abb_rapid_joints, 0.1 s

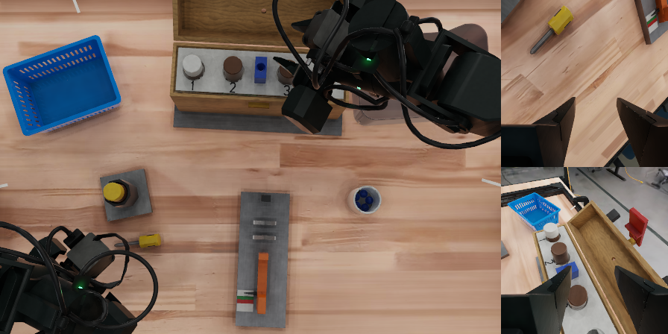R joints -29 93 63 -5 0 -2, 230 -51 182, 41 69 -59, 88 -48 5, 44. L joints -18 72 41 -34 5 -73, -103 202 85, -21 -37 -91, -55 -73 42, 43. Camera 2 1 858, 11 0 -99, 0 -100 0
T_ROB_R: MoveAbsJ [-29.3,93.1,62.7,-5.3,0.2,-1.8], vmax, fine, tool0;
T_ROB_R: g_MoveTo 44.1;
T_ROB_L: MoveAbsJ [-18.4,71.7,40.8,-34.0,4.7,-73.1], vmax, fine, tool0;
T_ROB_L: g_MoveTo 42.9;

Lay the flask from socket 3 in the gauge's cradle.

T_ROB_R: MoveAbsJ [-31.5,92.8,61.4,-5.2,-6.1,-6.0], vmax, fine, tool0;
T_ROB_R: g_MoveTo 44.4;
T_ROB_L: g_MoveTo 43.6;
